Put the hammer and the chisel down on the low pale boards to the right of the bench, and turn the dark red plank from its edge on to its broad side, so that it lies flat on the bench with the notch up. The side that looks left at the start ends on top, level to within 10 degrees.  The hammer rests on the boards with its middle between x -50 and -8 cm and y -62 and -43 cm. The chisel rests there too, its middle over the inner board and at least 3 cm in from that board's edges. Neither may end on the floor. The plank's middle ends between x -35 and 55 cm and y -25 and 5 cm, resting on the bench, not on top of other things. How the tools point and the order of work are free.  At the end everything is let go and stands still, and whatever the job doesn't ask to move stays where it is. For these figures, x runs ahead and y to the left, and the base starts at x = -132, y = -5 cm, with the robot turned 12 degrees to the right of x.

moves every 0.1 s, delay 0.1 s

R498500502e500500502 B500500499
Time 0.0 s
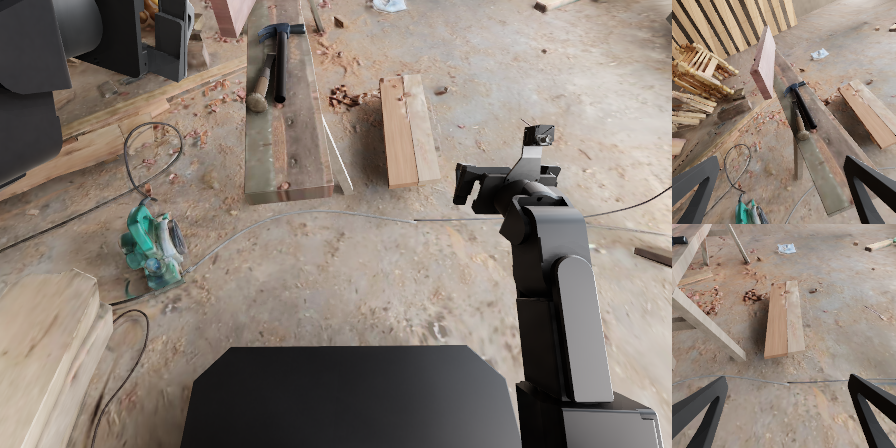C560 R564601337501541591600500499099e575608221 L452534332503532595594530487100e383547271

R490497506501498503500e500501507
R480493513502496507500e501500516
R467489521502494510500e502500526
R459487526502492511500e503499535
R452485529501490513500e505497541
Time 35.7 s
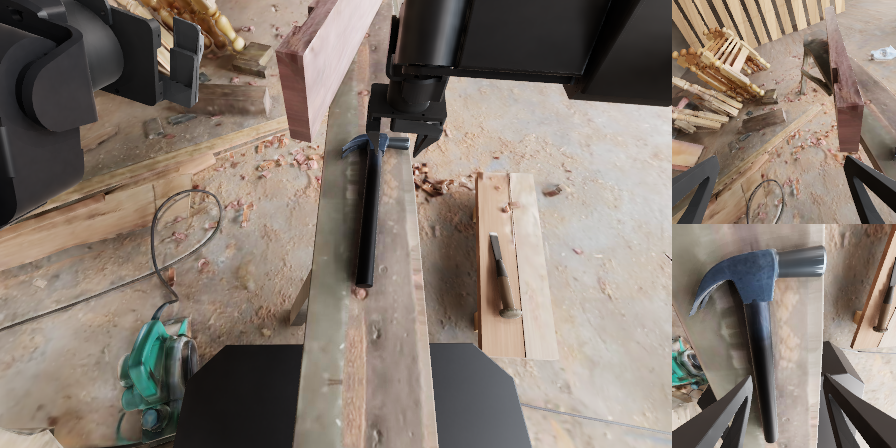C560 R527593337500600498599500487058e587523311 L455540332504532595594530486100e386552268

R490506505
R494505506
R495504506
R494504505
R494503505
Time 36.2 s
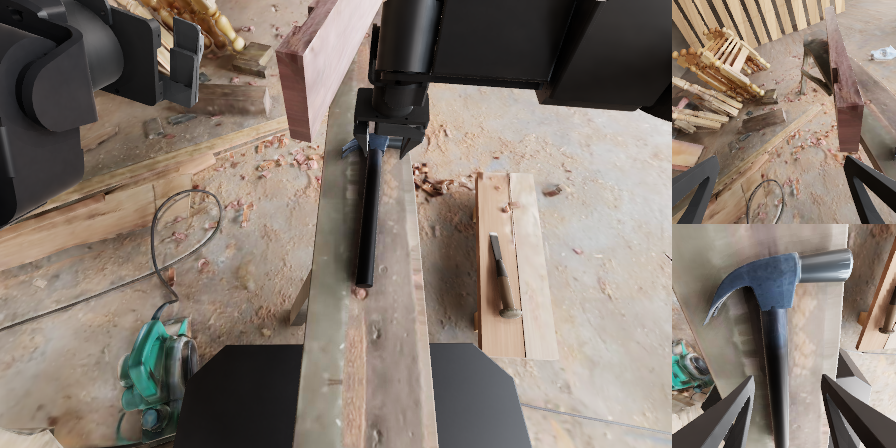C560 R522596338501600498599499487055e582525313 L455540332504532595594530486100e386552268

R494503505
R496502505
R498501504
R500500503
R501500503
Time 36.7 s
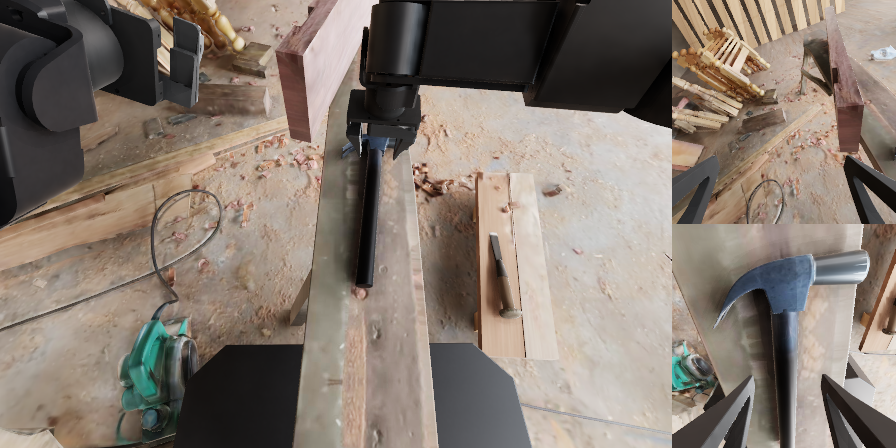C560 R520597339501600498599499487055e579526313 L455540332504532595594530486100e386552268

R501500503
R500500502
hold
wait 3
R500509500503500500500
R500518499506500500500
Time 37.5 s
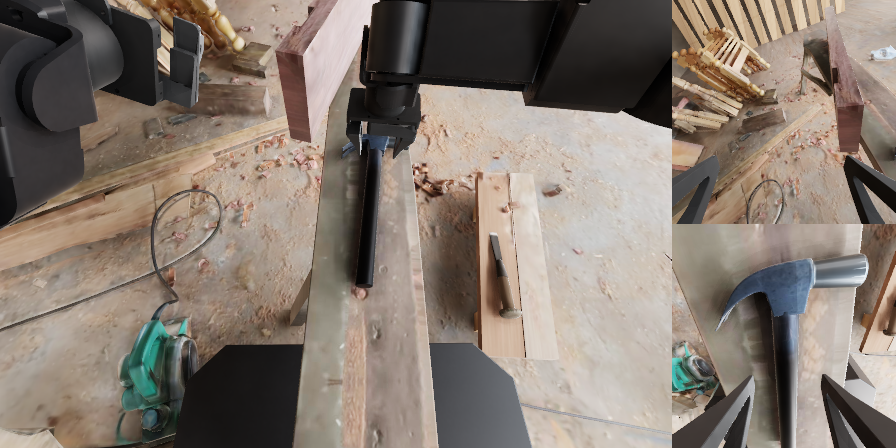C560 R520597341501600500599499486055e579527313 L455540332504532595594530486100e386552268

R499524493504499500500
R498523492504498499500
R498519495506499499500
R497519494506499500500
R496513493
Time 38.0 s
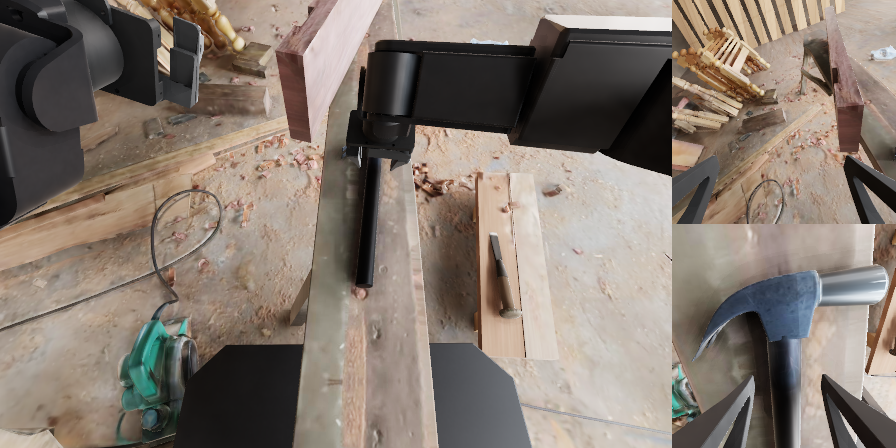C560 R520606341503599512599499486055e580537312 L455540332504532595594530486100e386552268

R497505494
R498497499501499500460
R498496500501499500460
R498496499501499500460
R499497500501500500475
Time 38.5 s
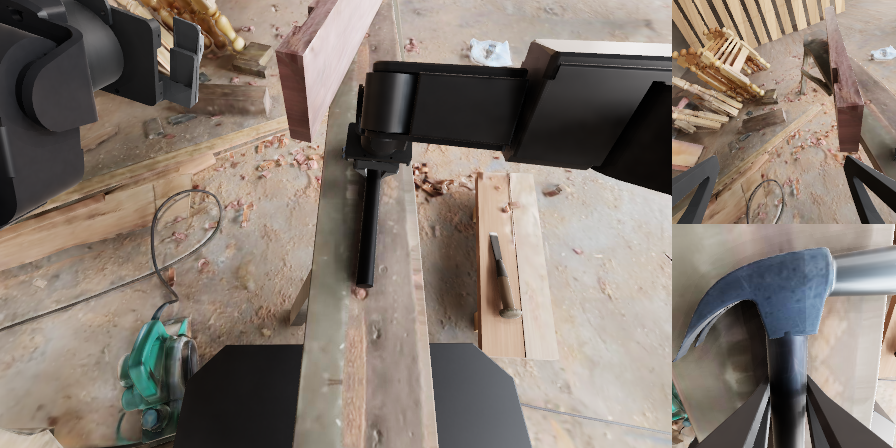C560 R520610339502599513599499486026e580541310 L455540332504532595594530486100e386552268

R499498500500499500475
R498499501500499500475
R500488501
R502478500
R515464499500499501490
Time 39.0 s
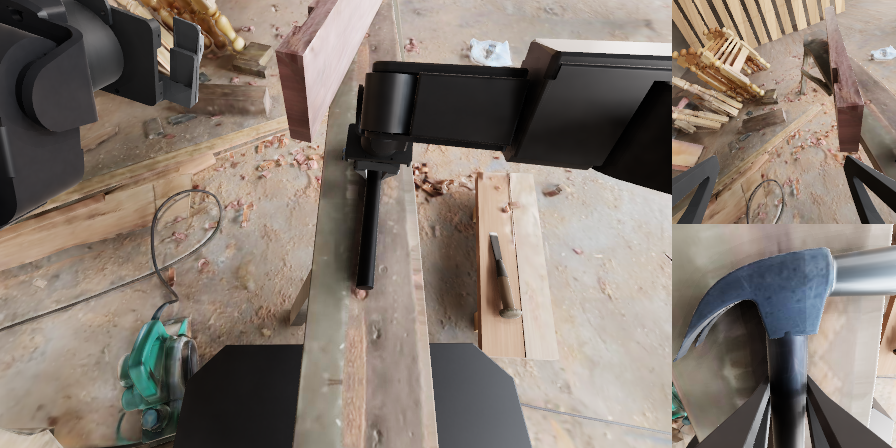C560 R520609338503599511599499487026e581540310 L455540332504532595594530486100e386552268

R528454499499500501490
R541464499
R540478498503502500490
R536489490
R535492488501501500490
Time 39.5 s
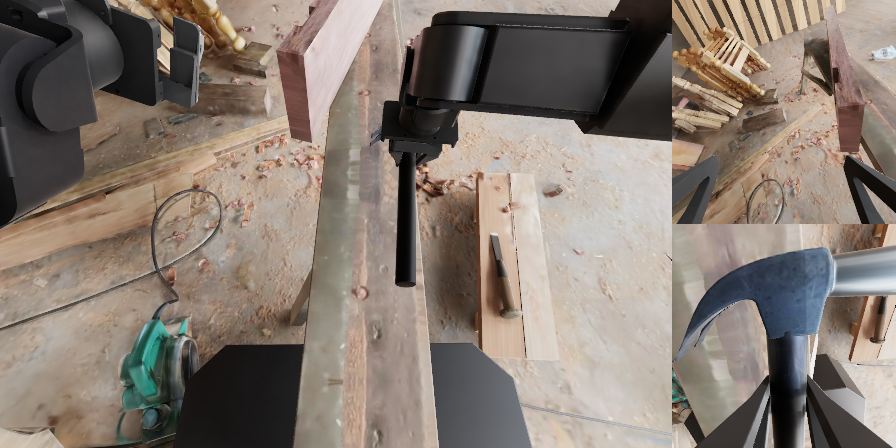C560 R533597334502600509599499486026e594530308 L455540332504532595594530486100e386552268

R536494489
R535495489502502500490
R524497493
R523499492501501501490
R528501490502501501490
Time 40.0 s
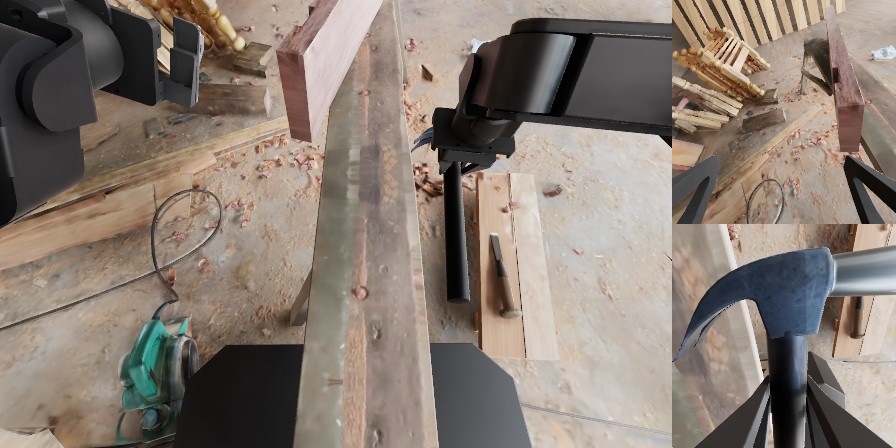C560 R549595328503599510599498484026e609528300 L455540332504532595594530486100e386552268

R538502487
R528501493501503500490e523493482
R525502495
R526504493501501500490
R540503496504504499490
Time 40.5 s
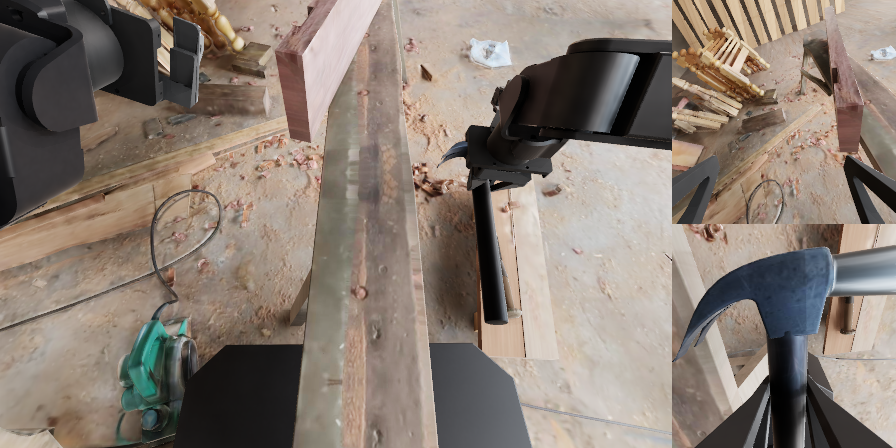C560 R560598323502599510599500483026e619527292 L455540332504532595594530486100e386552268

R531503496502504499490
R526510493
R525514493501500500490
R537517490500503499490
R532513492499504499490
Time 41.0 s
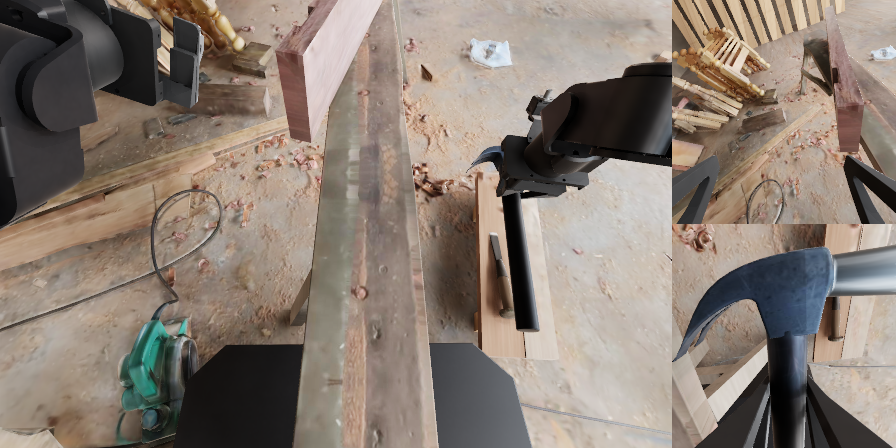C560 R574601321502599514598501481026e629526282 L455540332504532595594530486100e386552268

R528514496500504499490
R527518499
R536523496500504499490
R533517496499505498490
R532518497499505497490
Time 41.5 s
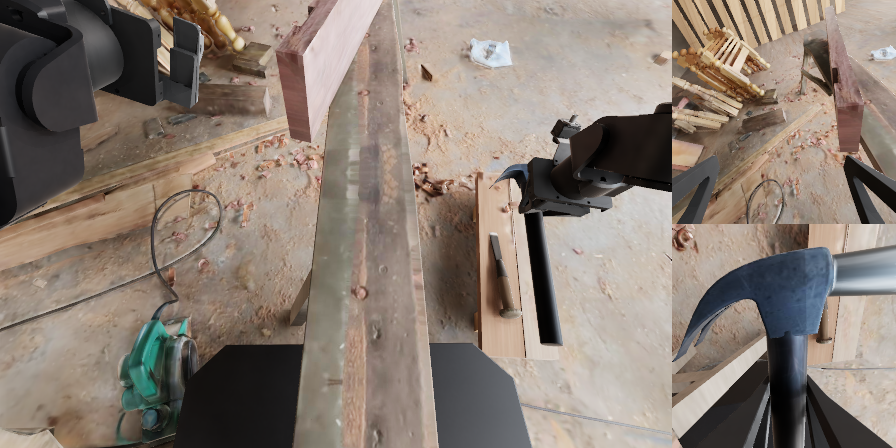C560 R584608318501599514598502480026e635527274 L455540332504532595594530486100e386552268

R529520501501503499490
R535526497500504499490
R533519495499505497490
R533518496499505497490
R531519500501503499490
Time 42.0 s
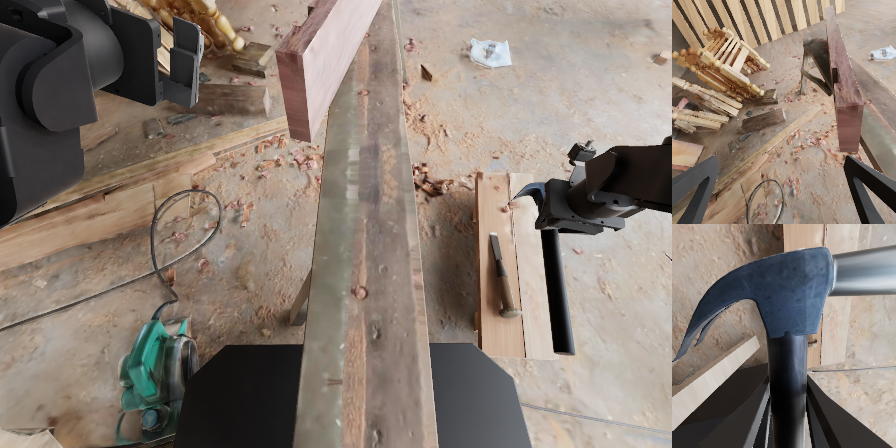C560 R597618316503599513597501476026e638528268 L455540332504532595594530486100e386552268

R537525498500504498490
R534519496499505497490
R534518495499505497490
R533519498501503499490
R538525496500504498490
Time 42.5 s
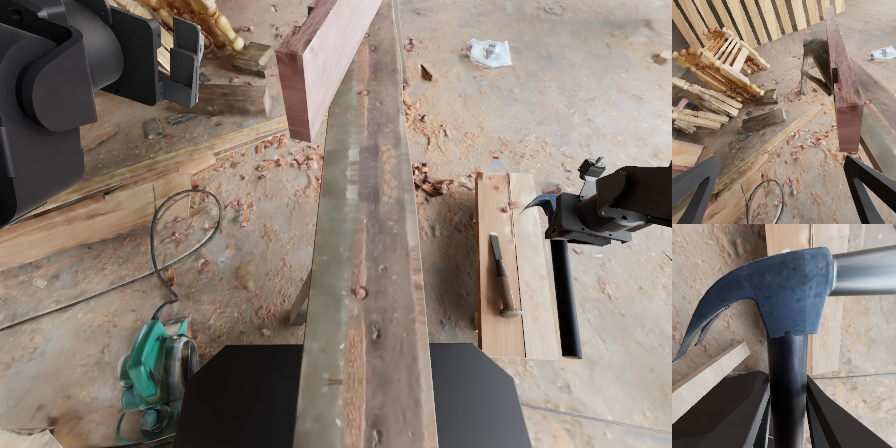C560 R606627315501599513597502475026e640530264 L455540332504532595594530486100e386552268

R536518495499505496490
R536518494499505496490
R534520497501504498490
R538526496500504498490
R532519495499504498490
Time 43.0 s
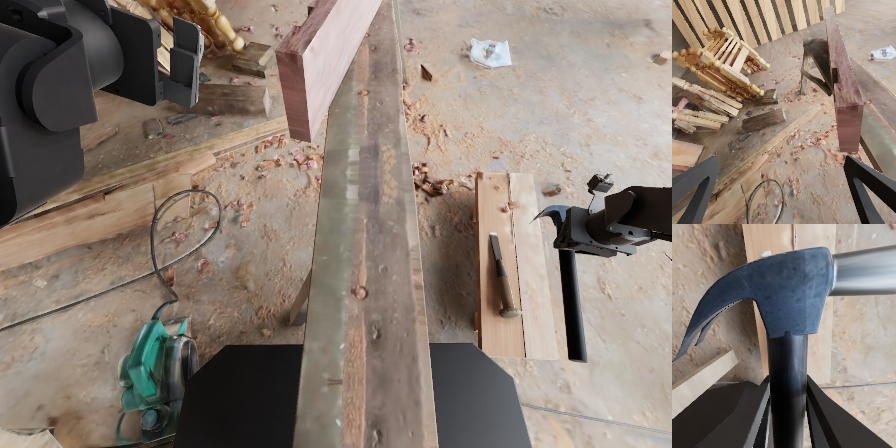C560 R615636314502599514596502473026e640532263 L455540332504532595594530486100e386552268

R527522496499504498490
R521527500
R524535498499503498490
R522525496499504497490
R519525496499504497490
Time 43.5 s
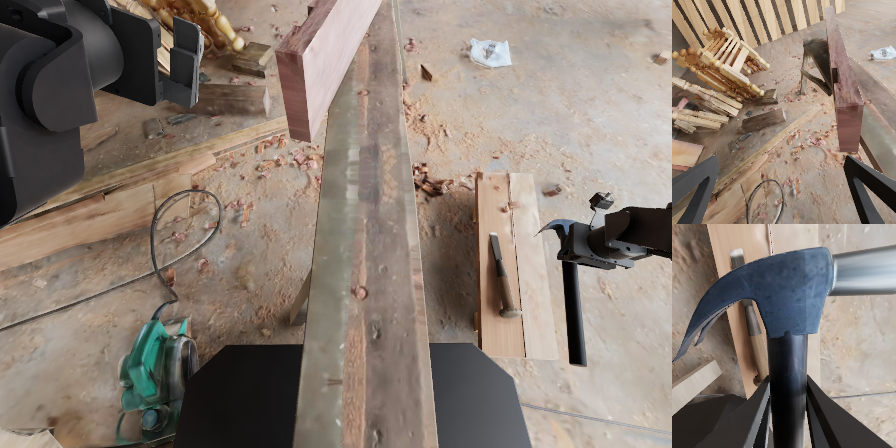C560 R625650313503599513596501471026e638539265 L455540332504532595594530486100e386552268

R516529499
R515538499
R511527496
R513526497499502498490
R515529501
